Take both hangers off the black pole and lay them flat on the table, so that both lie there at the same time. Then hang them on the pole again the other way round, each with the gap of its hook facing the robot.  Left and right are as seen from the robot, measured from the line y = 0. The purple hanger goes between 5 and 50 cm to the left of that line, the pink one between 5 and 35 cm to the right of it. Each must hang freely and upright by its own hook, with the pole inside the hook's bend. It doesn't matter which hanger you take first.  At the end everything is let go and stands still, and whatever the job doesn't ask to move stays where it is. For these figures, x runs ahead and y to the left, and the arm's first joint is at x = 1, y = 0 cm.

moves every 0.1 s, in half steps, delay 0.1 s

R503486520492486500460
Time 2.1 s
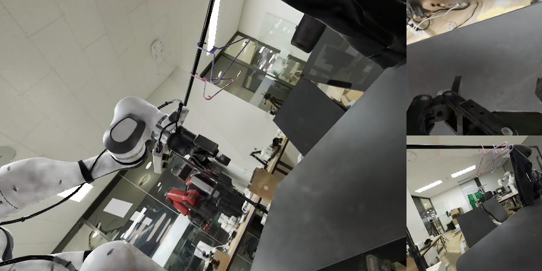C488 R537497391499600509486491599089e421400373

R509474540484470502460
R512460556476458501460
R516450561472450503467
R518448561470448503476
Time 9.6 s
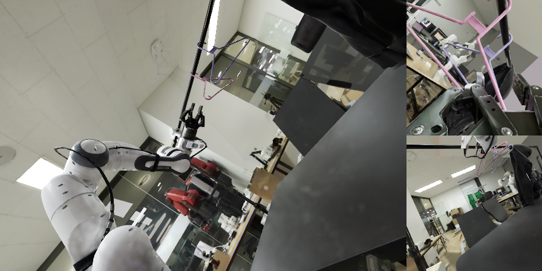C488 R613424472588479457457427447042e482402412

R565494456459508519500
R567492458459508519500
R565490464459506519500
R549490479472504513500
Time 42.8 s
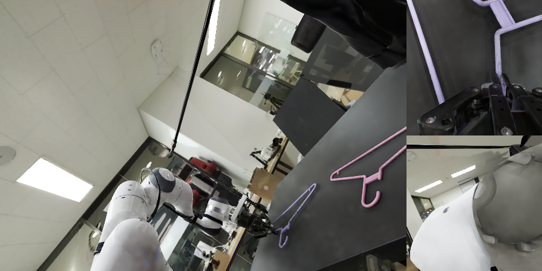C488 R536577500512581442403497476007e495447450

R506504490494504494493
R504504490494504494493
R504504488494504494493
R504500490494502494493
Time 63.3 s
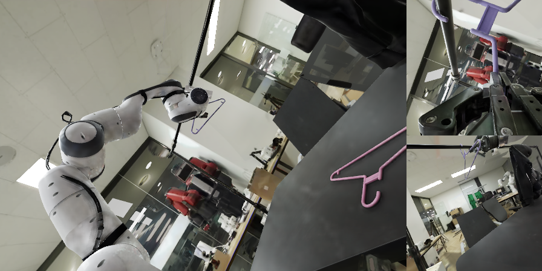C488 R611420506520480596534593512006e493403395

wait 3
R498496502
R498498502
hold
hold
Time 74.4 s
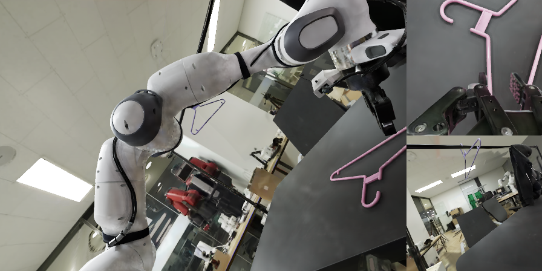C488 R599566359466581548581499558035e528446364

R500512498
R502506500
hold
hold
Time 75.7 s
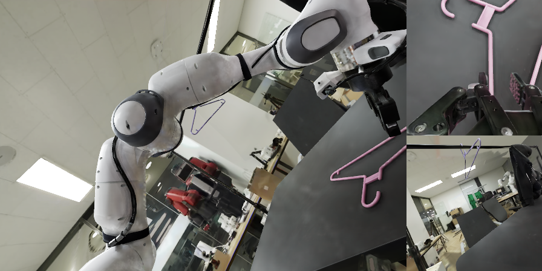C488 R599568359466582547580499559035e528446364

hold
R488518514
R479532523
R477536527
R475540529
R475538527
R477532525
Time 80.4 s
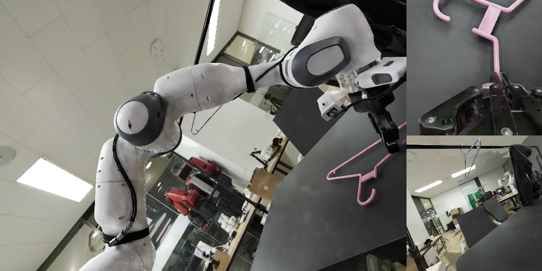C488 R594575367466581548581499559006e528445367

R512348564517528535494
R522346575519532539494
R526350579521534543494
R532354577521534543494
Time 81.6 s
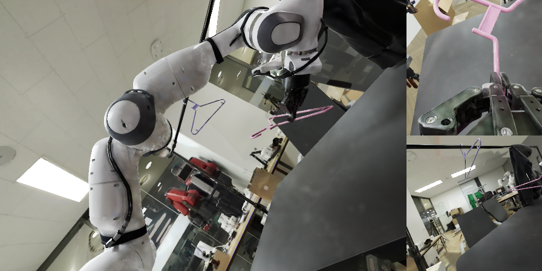C488 R605519403464539585591535523006e526440366

R552352554525530547494
R554348552525528547494
R555346550525528545494
R555342548525528545495
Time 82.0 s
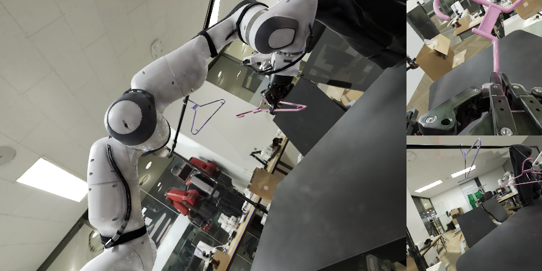C488 R614502414474521594585551513006e526440366

R557344548523528545495
R561346548523528545495
R561350550521530545494
R561352550521530545495
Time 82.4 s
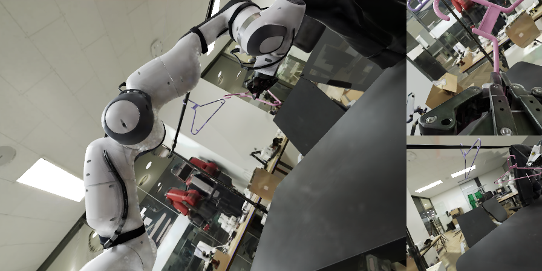C488 R625482424486504599575566508006e525437367

R563352548521530545495
R563354548521528543495
R565354548521528543495
R569356548521528543494
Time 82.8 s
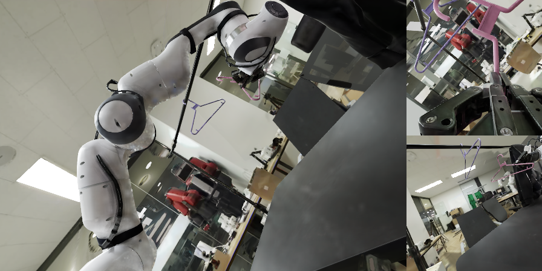C488 R637463432503491600561579505006e522431370

R571356548521528543495
R567354544521526539495
R561352540519524537494
R547348527515518528495
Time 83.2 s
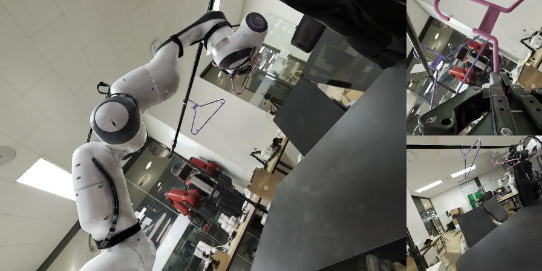C488 R649446441521483596545589506006e519426375

R536342515511512520495
R524344503508506512495
R516348494506502506494
R510372492506500504495
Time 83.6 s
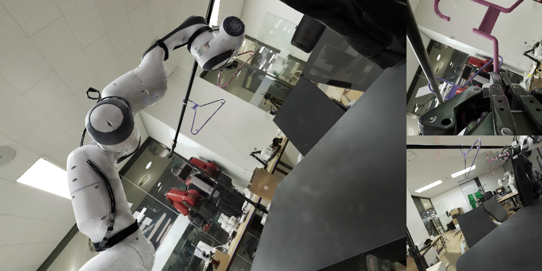C488 R654428445530481594536593507006e516421378

R506394492
R504426492
R502448494
R502460494
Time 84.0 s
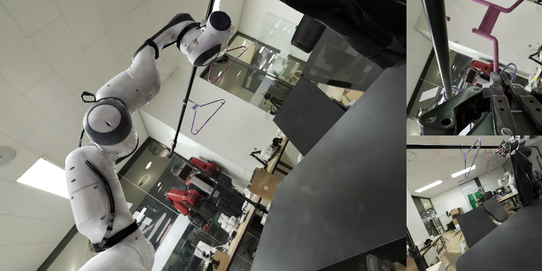C488 R655417445531480593535593508006e516420379

R500464494
R500464494
R500464494
R500470494
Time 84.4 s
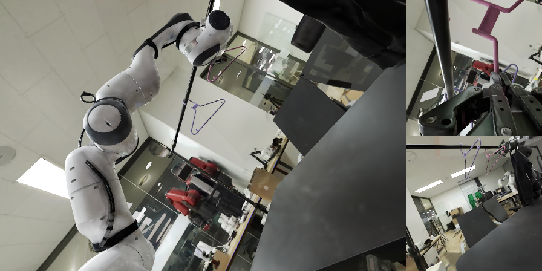C488 R655416445531480593535593508006e516420379

R500480496
R500494498
hold
R500508500
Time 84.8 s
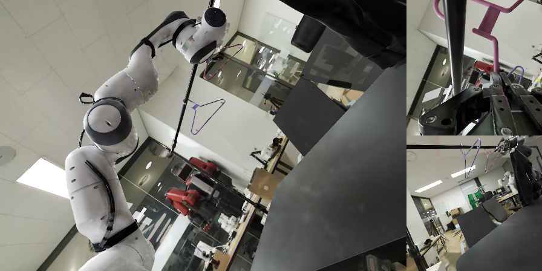C488 R655412444531479593535593509006e516420379

R500508500
R498504498
hold
R496498498
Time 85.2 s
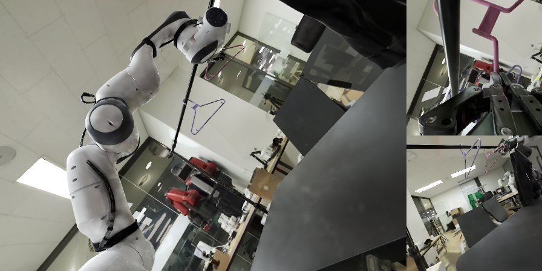C488 R656413444531480593535593509006e516421379

R496496500
R496498500
R496500502
hold
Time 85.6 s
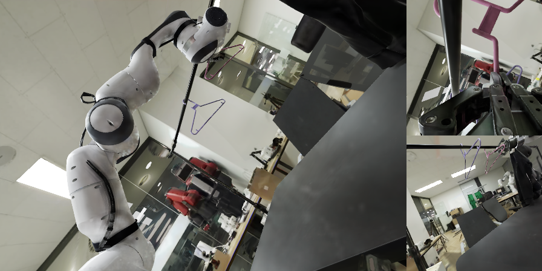C488 R656413444530480593535593509006e516421379

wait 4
R492500496498500500495
R486498494496502500495
R470496489
R452496487
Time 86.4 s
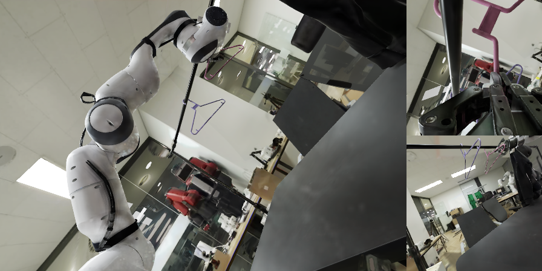C488 R655413444530480593535593509006e516421379

R436498484
R427500482
R438502486
R450514488
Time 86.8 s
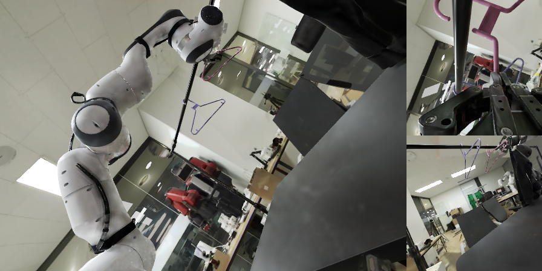C488 R649412442529481594535593508006e511416378

R460524493
R468524495502506498495
R476522495504506498495
R482516493504506498495
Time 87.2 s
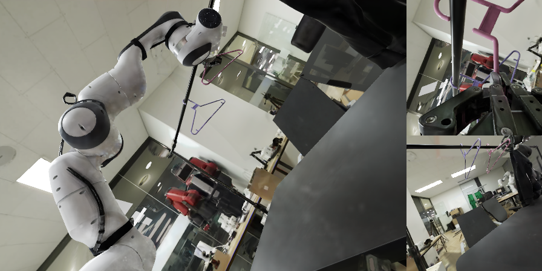C488 R645416441529483594534594506006e507412377

R488516494504506498495
R490516494504506498494
R492516496504506498494
R492514496504506496494
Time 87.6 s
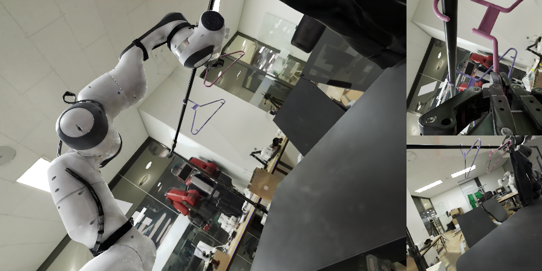C488 R644419441529484594534594506006e507412377

R494508496504506496494
R494502494504506498494
R496498494504506498494
R496498494504506498494
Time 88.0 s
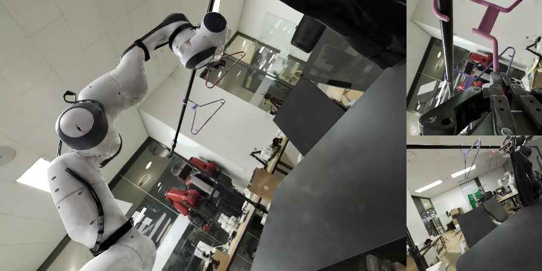C488 R643421441528484594535594506006e506412377

R496498496504506498494
R496498496504506498494
R496496496504506498494
R496496496
R498494496
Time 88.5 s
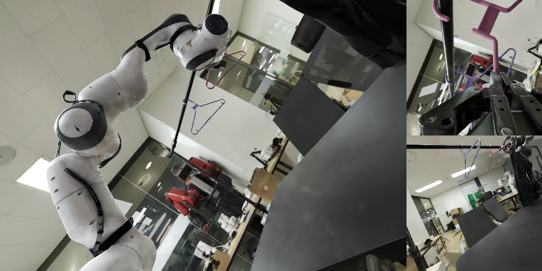C488 R643421441530481594535593507006e506411377

R500496498
hold
R504500500
R504502500
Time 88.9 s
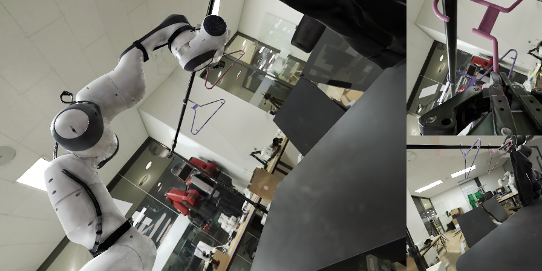C488 R642420440531481593536593507006e505410377

R504502500
R504502502
hold
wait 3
R502500502500498500536
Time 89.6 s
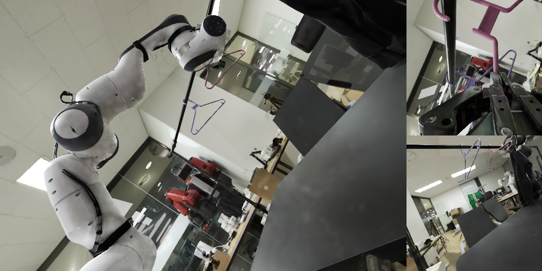C488 R643420440531481593536593507006e505410377

R502500502500498500536
R502500500500500500534
R502500500500500500525
R504500500500500500515
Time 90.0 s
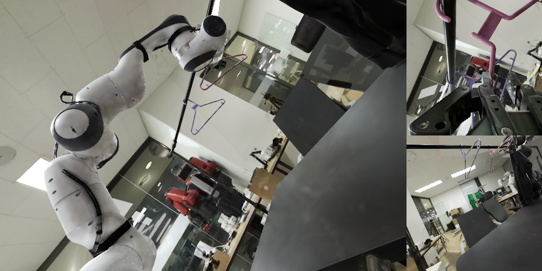C488 R643420440531481593536593507031e505410377

R504500500500500500506
hold
hold
hold
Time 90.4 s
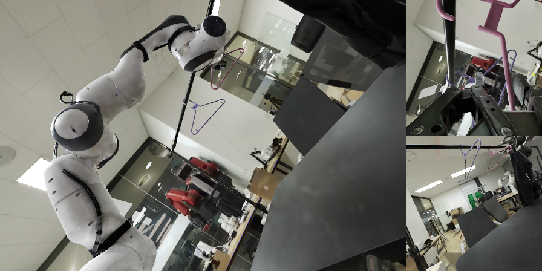C488 R643420441531481593536593507042e505410377

hold
hold
hold
hold
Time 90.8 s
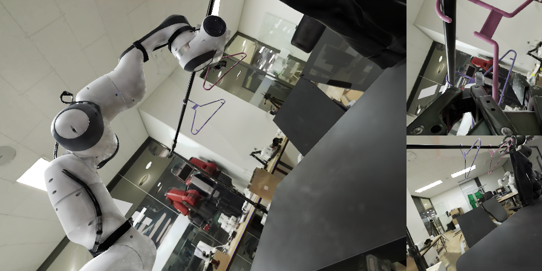C488 R643420441531481593536593507042e505410377

R496504488
R493506478
R481510451500498500538
R472514431500498500538
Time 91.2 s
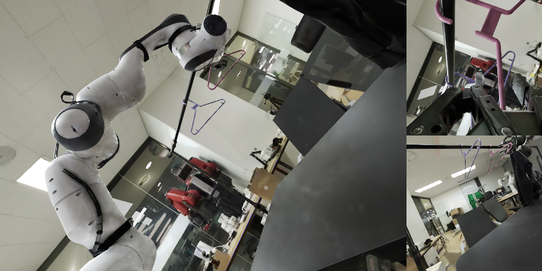C488 R643421439532482593536593506043e505410377

R462516421500496500536
R458518425500496500526
R454518439500496500517
R453516455498496500508
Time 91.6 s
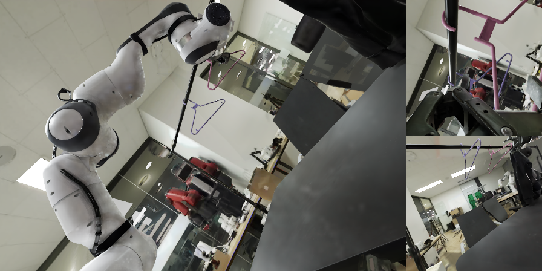C488 R643422428533480592536593507076e504410374

R455514467
R455510475496494500500
R457508479496494500500
R457510481496496500500
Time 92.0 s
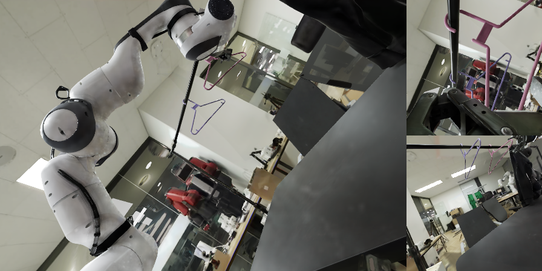C488 R642423422533479592536593508080e504410372

R457512483494496502500
R457512483494496502500
R456510485494494500500
R458508489494494500500
